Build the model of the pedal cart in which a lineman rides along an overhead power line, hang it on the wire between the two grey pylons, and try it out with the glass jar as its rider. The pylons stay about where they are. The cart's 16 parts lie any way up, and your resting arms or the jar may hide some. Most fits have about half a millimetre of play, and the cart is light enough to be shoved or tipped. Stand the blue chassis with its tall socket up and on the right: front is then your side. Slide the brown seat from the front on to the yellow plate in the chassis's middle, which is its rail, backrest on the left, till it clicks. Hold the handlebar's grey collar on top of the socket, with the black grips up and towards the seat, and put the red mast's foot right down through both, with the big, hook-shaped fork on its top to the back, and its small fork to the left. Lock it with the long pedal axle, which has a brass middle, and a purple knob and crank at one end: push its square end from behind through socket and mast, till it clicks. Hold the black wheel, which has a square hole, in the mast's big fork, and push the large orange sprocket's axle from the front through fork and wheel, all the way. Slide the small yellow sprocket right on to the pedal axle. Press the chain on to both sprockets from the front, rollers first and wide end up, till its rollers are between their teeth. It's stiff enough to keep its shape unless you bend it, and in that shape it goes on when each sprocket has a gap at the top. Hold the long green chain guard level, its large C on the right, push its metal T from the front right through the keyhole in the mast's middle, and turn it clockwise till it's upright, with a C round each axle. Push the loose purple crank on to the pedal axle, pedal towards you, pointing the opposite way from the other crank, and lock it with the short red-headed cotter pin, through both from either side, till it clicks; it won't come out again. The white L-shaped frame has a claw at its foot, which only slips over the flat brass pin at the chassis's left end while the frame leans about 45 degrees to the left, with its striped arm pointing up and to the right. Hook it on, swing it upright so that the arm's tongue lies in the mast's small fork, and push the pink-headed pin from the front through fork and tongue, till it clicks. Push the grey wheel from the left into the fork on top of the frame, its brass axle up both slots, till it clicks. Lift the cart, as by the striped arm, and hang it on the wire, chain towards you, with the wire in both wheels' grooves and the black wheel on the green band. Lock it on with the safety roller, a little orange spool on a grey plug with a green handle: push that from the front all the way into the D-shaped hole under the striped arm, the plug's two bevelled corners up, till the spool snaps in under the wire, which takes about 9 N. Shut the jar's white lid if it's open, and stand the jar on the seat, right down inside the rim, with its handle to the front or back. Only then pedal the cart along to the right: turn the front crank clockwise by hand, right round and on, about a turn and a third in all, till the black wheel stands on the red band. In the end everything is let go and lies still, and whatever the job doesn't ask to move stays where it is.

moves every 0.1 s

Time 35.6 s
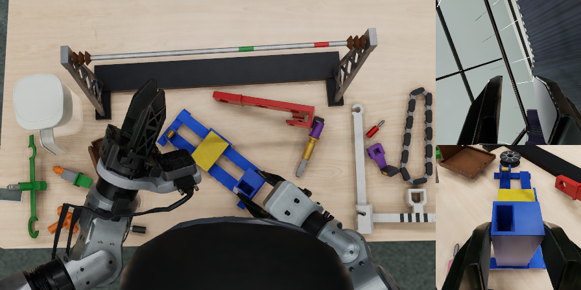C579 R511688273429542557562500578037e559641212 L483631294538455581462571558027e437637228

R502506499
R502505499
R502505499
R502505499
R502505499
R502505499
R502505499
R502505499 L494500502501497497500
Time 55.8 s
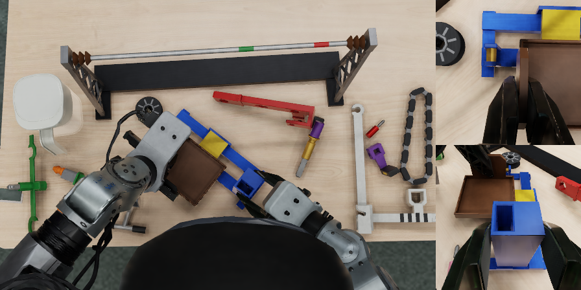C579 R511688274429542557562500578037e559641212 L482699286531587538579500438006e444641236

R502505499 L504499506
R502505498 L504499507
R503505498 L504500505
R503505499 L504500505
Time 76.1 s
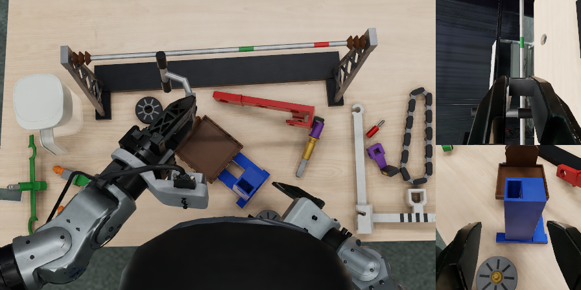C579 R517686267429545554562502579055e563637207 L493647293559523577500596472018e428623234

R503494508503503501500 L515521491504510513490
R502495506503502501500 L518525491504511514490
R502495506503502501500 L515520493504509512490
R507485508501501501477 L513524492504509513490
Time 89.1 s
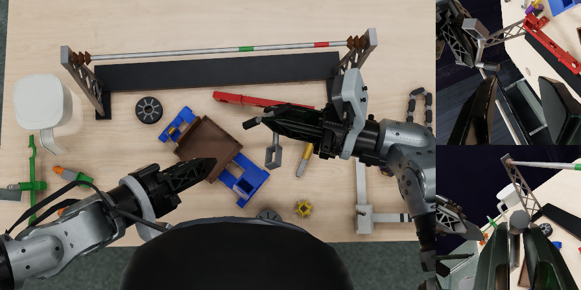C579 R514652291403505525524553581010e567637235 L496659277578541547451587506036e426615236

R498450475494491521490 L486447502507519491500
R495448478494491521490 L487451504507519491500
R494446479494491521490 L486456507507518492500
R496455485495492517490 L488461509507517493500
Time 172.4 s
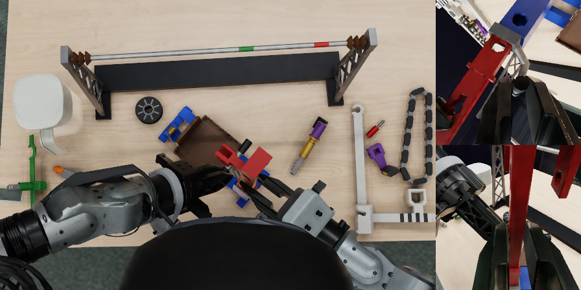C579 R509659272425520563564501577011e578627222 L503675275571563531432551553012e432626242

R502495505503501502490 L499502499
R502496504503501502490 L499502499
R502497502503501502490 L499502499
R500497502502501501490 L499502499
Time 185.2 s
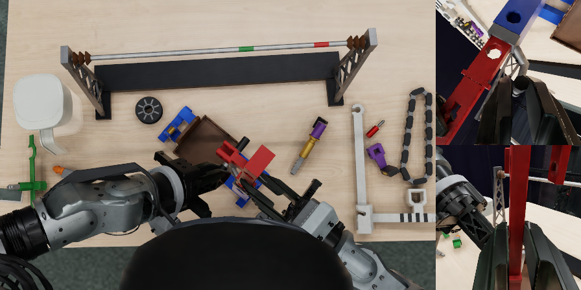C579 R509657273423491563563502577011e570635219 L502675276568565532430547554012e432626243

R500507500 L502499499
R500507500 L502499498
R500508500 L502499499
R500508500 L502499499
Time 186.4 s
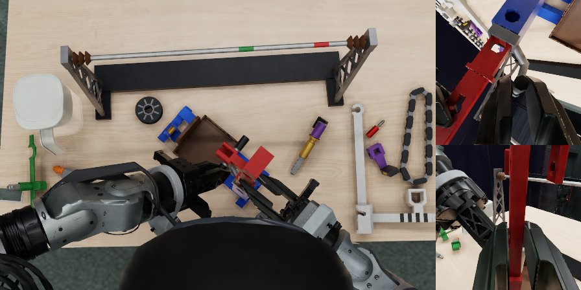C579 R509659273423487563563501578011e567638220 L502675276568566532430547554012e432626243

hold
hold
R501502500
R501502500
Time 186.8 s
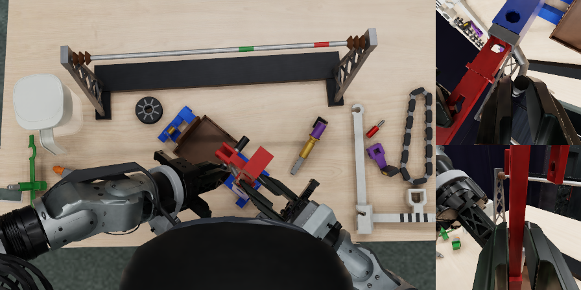C579 R509659273423487563563501578011e567638220 L502675276568566532430547554012e432626243

L500500500500500500514
L500500500500500500506
R499501499 L501499502
R496502495499497499490 L502495507503498498500
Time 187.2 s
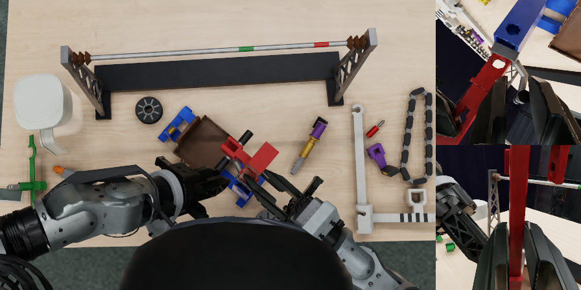C579 R510659274425486565565500576011e567638220 L502676274568568529430547554017e432626243

R497502495498498499490 L501495507503498498500
R497502494497498498490 L501495507503498498500
R497501494497498498490 L502495507503498498500
R496501495498498499490 L502495507503499498500
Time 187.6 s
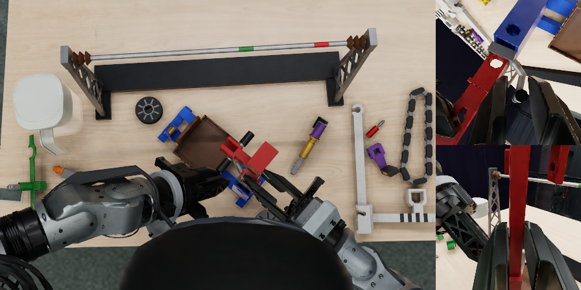C579 R510658274425489565565500576011e568637220 L502677274568568529430547553017e432626243

R496501495 L502495507503499498500
R497502495 L502495507503499499500
R497502495 L501495508503498499500
R497502495 L501495507503498499500
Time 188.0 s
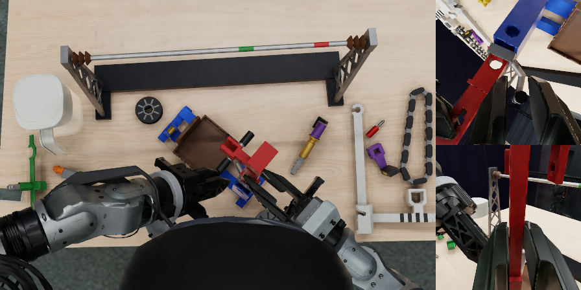C579 R510658274425489565565500576011e568637220 L502677274567568529430547553017e432626243

R496502495 L502494508503499498500
R496502495 L502494508503499498500
R497502496 L502494508503499498500
R497502496 L501494508503498498500
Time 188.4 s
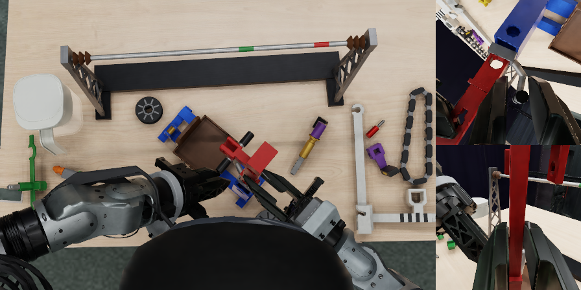C579 R510658274425489565565501576011e568637220 L502677274567568529430547554017e432626243

R497502496 L502494508503498498500
R497502496 L502494508503498498500
R497502496 L502494508503498498500
R498502496 L502494508503498498500
R498502496 L502494508503498498500
R498501497 L502495506502499499500
R498501497 L501496505
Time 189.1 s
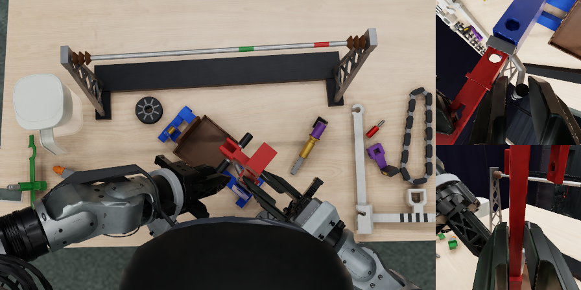C579 R510659274424489564565501576011e568637220 L502676275568567531429547553017e432626243

R498501497 L501497503
R498501497 L501498502
R498501498 L501498502
R498501498 L501498502
R498501498 L501498502
R499501498 L501498502
R499501498 L501499501
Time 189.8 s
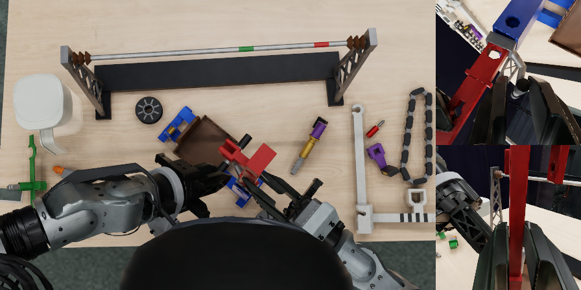C579 R510659273424489564565501576011e568637219 L502675276568567531429547553017e432626243

R499501498
R499500498
R499500499
R499500499
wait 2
R498500499
R498500498
R498501498
R498501498
hold
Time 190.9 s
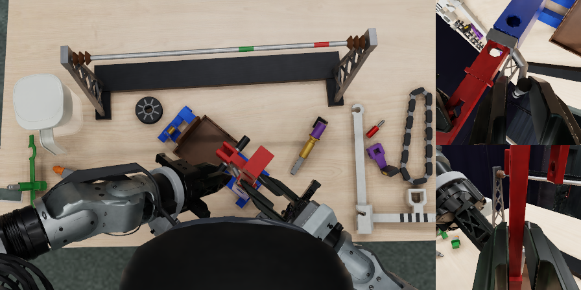C579 R509659273424489564564501577011e568637219 L502675276568567531430547554017e432626243

R500502499
R500503500
R500503500
R500503500
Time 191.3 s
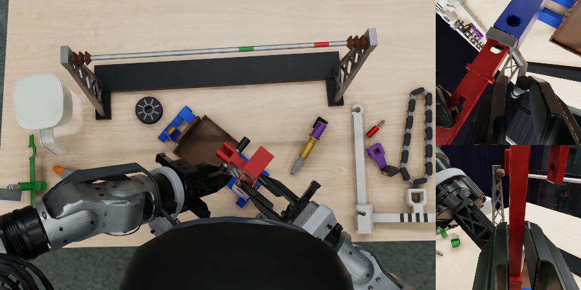C579 R509660273424489564564501577011e568637219 L502675276568566531430547553017e432626243

R500502500
R500503500
R500504501
R500504501
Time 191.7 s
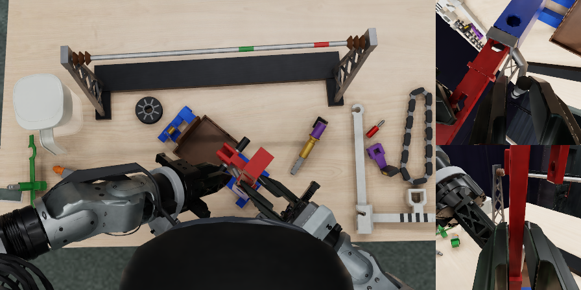C579 R509660273424489564564501577011e567638219 L502675276568566531430547553017e432626243

R500505500
R500506500
R500507500
R500508500
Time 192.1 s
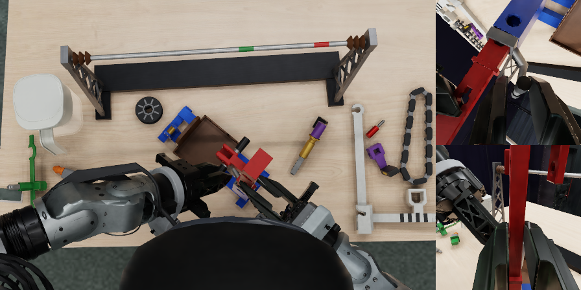C579 R509662273424489564564501577011e566639220 L502675276568566531430547553017e432626243

R500508500
R500506500
R500506500
R500508500
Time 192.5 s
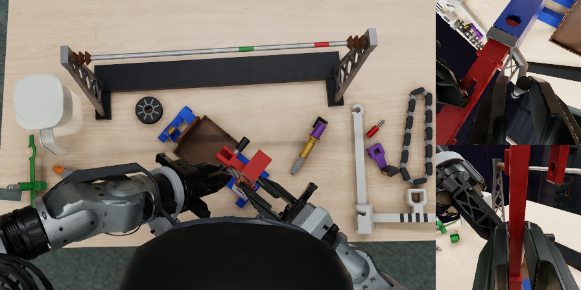C579 R509664273424489564564501577011e564640220 L502675276568566531430547553017e432626243

R500507500
R500506500
R500507501
R500506501
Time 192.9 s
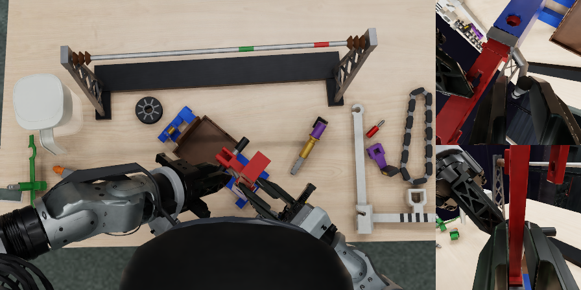C579 R509666273424489564564501577011e562641221 L502675276568566531430547553017e432626243

R501506500
R500508500499501499490
R500509501
R500508501
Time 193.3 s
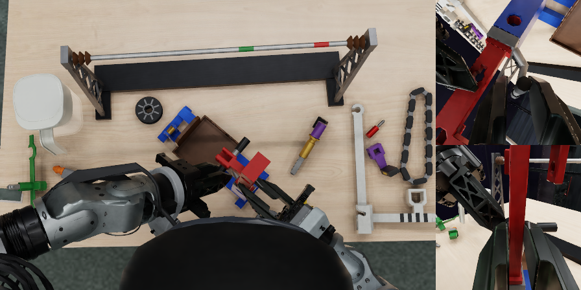C579 R509668273424489564565501576011e560642221 L502675276568566531430547553017e432626243

R501505501
R501504501
R500503501
R500503501
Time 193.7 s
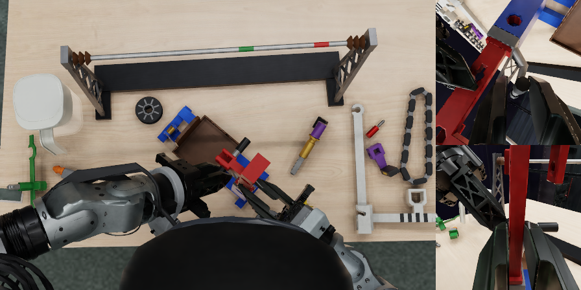C579 R509668272424488564564501577011e560642222 L502675276568566531430547553017e432626243

R500504501
R501504501
R501504500
R501504501
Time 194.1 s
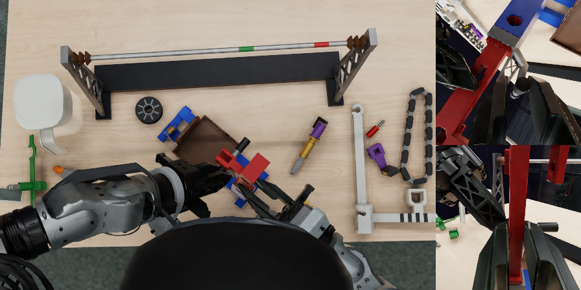C579 R509668272424488564564501577011e560642222 L502675276568566531430547553017e432626243

R501503501
R501504501
R501504501
R501504501
R501503501
R501503501
R501504501
R501504500
R501504501
R501503501
R501504501
R501503501
R501504501
R501504501
R501504501
R501504501
R501504501
R501504501
R501504501
R501503500499500499519 L500500501500500500511
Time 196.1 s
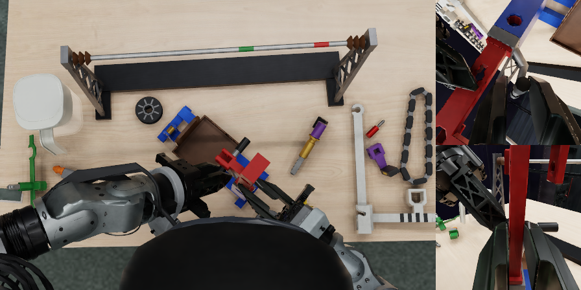C579 R509668272424489564564501577013e560642222 L502675276568566531430547553019e432626243

R500502500499500500519 L500500501501500500511
R500499500500500500514 L500500501501500500507
R500497500
R504497496 L496497498
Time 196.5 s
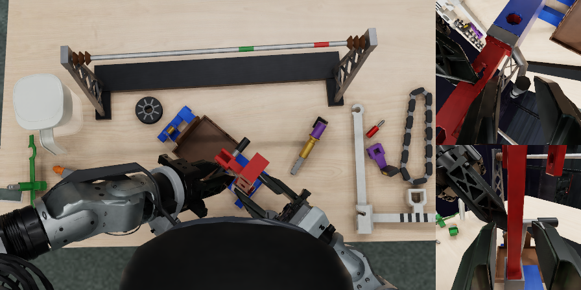C579 R509669273424490564564501577028e560642222 L502675276568566532429546554028e432625243

R508499493 L493493496
R513499489 L489488494
R517500487 L488485493
R515499488 L490486493
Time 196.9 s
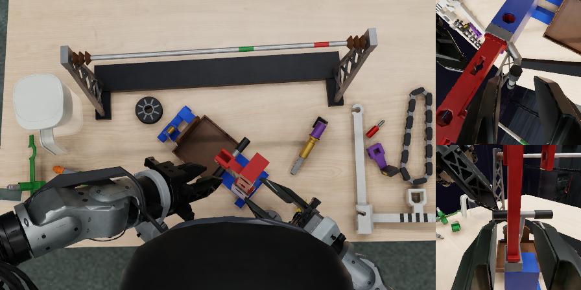C579 R513669269424490564564501577028e561641220 L497672274567567532429545554028e429621241

R512499489 L493488494
R511494493503498497500 L497492496
R511490496505497494500 L499496498
R512483498509494489500 L501498499
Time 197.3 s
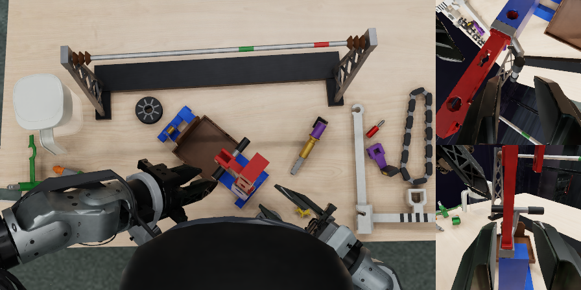C579 R518668267422492562562495578028e565638219 L496670273568566532430546554028e428618240

R512479500511493486500
R513478501513492484500
R512478503513492485500
R512481505513492485500
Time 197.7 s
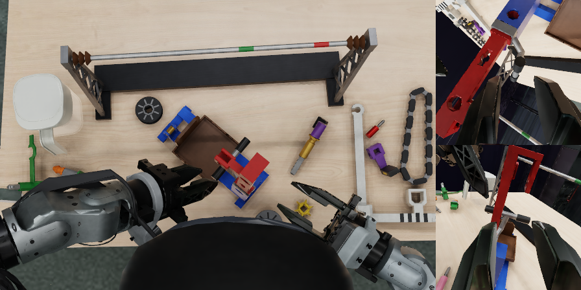C579 R523662267416501554552473581028e575631218 L496669273568566532430546554028e428618240

R513483506513492484500
R513486507514492484500
R514487508514492484500e511484501
R513490509513492483500
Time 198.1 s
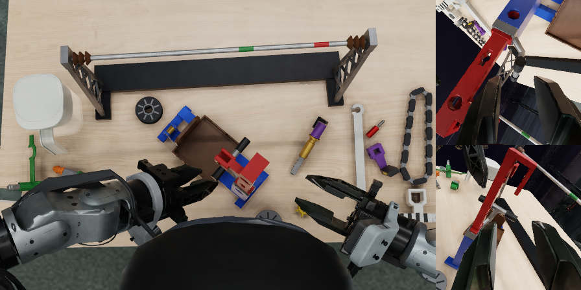C579 R528658269412512546536453581028e580625219 L496669273568566532430546554028e428618240

R514491510514492483500
R514494510514492482500
R513495512514492483500
R512497513514492483500
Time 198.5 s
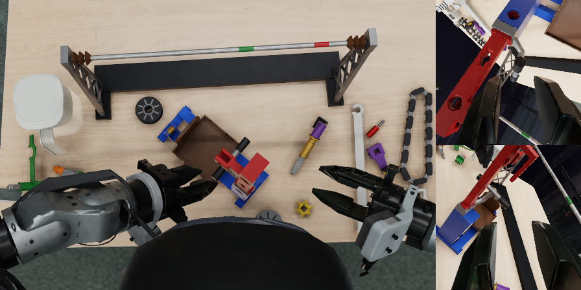C579 R532658272411524540516436575028e582621221 L496669273568566532430546554028e428618240

R512499514514492483500
R513503514514492482500
R514506515514493482500
R514508516514493482509
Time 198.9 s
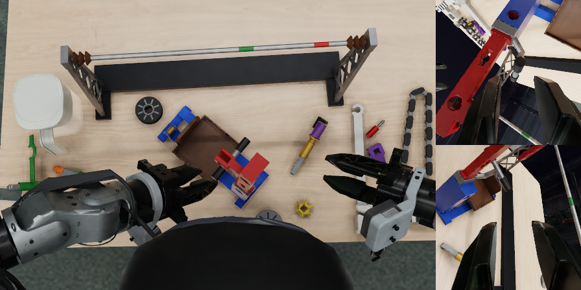C579 R536660276414537535494424565030e583620225 L496669273568566532430546554028e428618240

R513509516513492482510
R512511516513492482505
R511513516513492483500
R511516517514493483500
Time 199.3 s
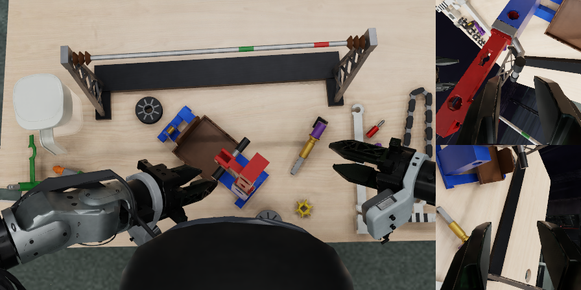C579 R539666281420550533471420552038e582621229 L496669273568566532430546554028e428618240

R511518517514493483500
R512520517514493482500
R512522519514493481500
R511525519514493481500
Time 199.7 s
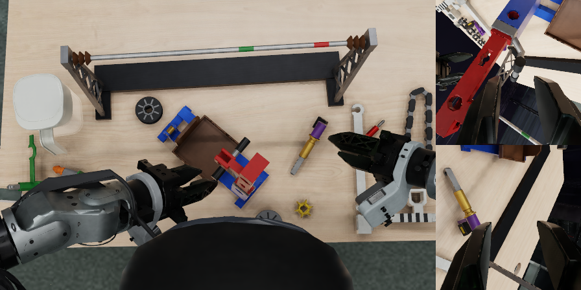C579 R541674285428561534450421536038e580624233 L496669273568566532430546554028e428618240

R510528517513493482500
R508518512509495488500
R507516511508496489500
R506515511507496490500
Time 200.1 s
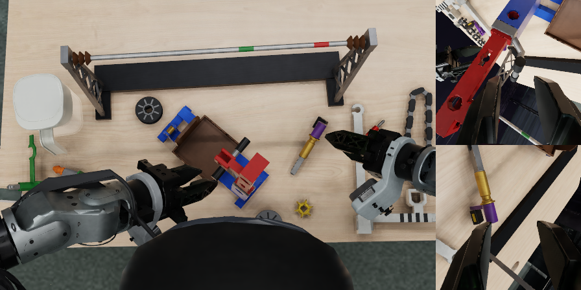C579 R543683288436568536436427524038e577626236 L496669273568566532430546554028e428618240

R505515512508496490500
R506512510507497492500
R505509509506498494500
R504507509505498495500
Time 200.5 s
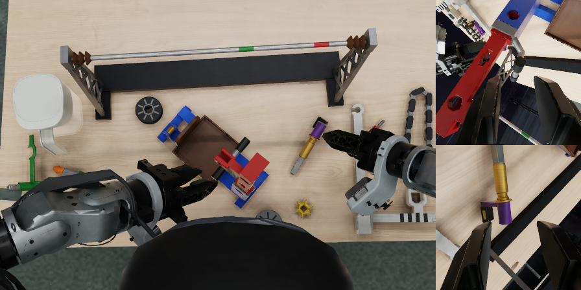C579 R544688290440571538430431518038e576628237 L496669273568566532430546554028e428618240

R503505508504498495500
R503504508504498496500
R503502507504499497500
R502502507504499497500
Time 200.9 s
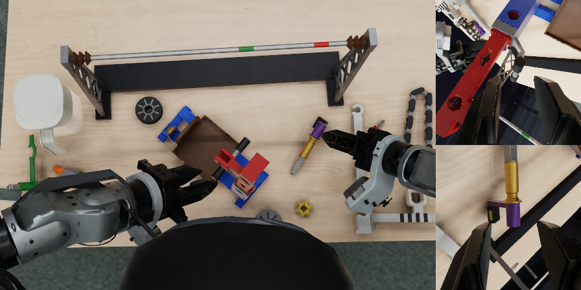C579 R544691291443573539426434514038e574629238 L496669273568566532430546554028e428618240

R502503508504499497500
R502502506503499497500
R503498506
R502496506
